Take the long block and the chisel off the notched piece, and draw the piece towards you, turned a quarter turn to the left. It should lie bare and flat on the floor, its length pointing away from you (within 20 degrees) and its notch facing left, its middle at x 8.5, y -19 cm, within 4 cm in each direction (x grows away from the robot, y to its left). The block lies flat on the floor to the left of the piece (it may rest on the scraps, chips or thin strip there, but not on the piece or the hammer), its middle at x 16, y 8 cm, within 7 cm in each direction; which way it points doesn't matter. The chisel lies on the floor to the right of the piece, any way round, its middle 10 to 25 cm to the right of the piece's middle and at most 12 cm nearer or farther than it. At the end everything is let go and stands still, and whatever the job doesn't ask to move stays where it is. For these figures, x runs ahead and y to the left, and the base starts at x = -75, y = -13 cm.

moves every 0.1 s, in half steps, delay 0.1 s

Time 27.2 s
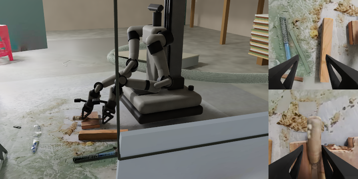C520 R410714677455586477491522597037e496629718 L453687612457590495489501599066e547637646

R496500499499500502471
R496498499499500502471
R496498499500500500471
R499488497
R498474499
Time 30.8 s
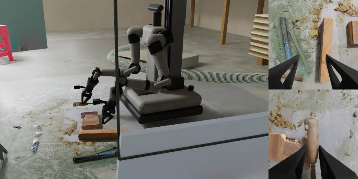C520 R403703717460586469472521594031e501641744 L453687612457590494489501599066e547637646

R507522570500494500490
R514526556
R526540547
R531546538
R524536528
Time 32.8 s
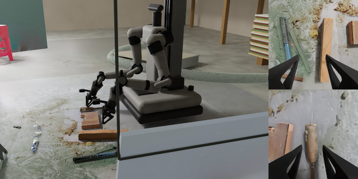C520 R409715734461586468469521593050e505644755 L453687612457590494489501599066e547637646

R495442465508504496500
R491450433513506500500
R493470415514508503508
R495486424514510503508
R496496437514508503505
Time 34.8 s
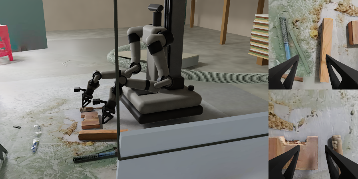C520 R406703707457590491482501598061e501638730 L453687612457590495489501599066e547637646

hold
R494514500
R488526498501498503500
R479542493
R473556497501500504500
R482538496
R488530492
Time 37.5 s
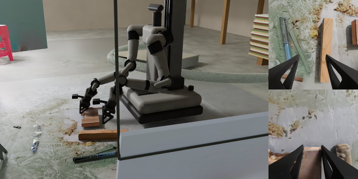C520 R400716707453588493482498598043e493633728 L453687612457590495489501599066e547637646

R499498491
R498496493
R498496495
R497498497
R496498499
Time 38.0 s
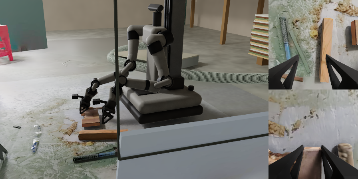C520 R400716706454588492481499598043e493633728 L453687612457590495489501599066e547637646

hold
hold
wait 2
R498502495498490499490
R496502488498482499490
R496502486500474500490
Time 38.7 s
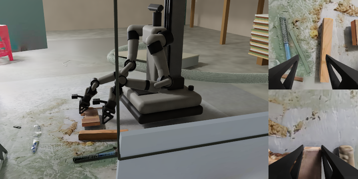C520 R399715704454588489477500597043e492633729 L453687612457590495489501599066e547637646

R500506487503472499490
R503506486503468499490
R503504484503466499490
R506504483503466499490
R508504484503466499490
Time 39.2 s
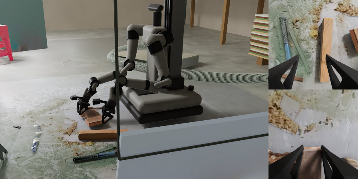C520 R399715698459588476451501587043e490633735 L453687612457590495489501599066e547637646

R511506481502464501490
R514506479502462501490
R516506478502460501490
R517504476502460501490
R519502475501460503490
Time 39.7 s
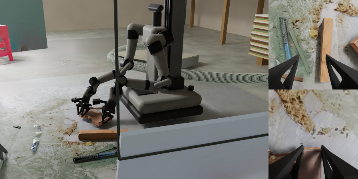C520 R403715691469588465425501566043e487633741 L453687612457590495489501599066e547637646

R524502474501460503490
R529504476500460500490
R529504476500460500490
R531504479502460501490
R535504478502460501490
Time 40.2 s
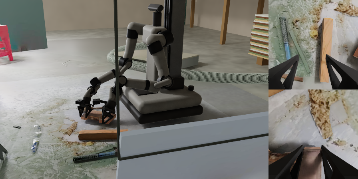C520 R410715682483588456407501536043e484631746 L453687612457590495489501599066e547637646

R537504479502462501490
R536504483502464501490
R539506484500466500490
R539506486500466500490
R540506488502468501490
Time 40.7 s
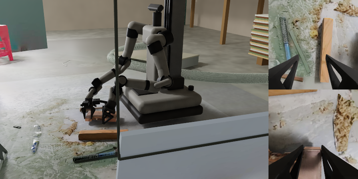C520 R420715675498588452400500504043e482630749 L453687612457590495489501599066e547637646

R537504490502470501490
R535506491500472500490
R533508490499474502490
R520516498500486500490
R509522505
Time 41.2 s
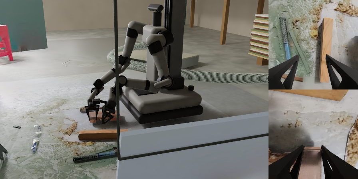C520 R429715671509588453402499480043e481629750 L453687612457590495489501599066e547637646

R502522505
R497514501
R495504496499500502520
R497502497499500502520
R496502501499500502519
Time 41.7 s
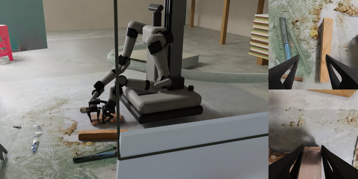C520 R431719671512588455403501477051e481628748 L453687612457590495489501599066e547637646

R500506506
R500508506
R502510507
R500508506
R502496507
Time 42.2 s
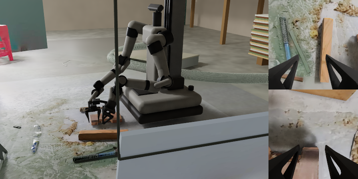C520 R430718670511588454403500477061e481628748 L453687612457590495489501599066e547637646

R502480505
R499456508500504500500
R506442508501504498500
R498434531501512498500
R493432551501520496500
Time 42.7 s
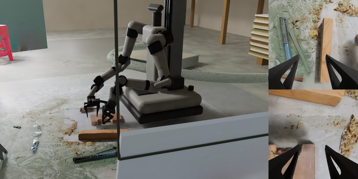C520 R427707672507588453402497481061e481628755 L453687612457590495489501599066e547637646

R490438558503524497500
R496446554504522495500
R500464538501516496500
R504478525499510496500
R506494515499506496500e499496516
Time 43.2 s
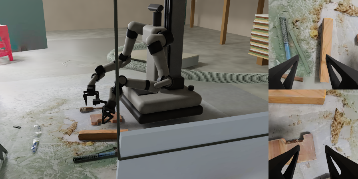C520 R425691681500588453400498496061e482628768 L453687612457590495489501599066e547637646

R506502508e495496509
R502504505
hold
hold
hold
hold
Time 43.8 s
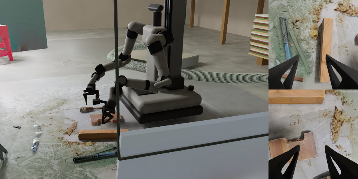C520 R425691683500588452400499499061e482627770 L453687612457590495489501599066e547637646

hold
hold
hold
hold
hold
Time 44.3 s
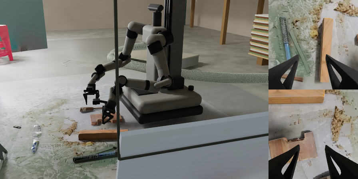C520 R425691683500588452400499499061e482627770 L453687612457590495489501599066e547637646

hold
hold
hold
hold
hold
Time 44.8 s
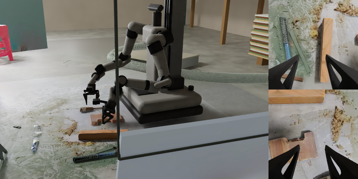C520 R425691683500588452400500499061e482627770 L453687612457590495489501599066e547637646

done
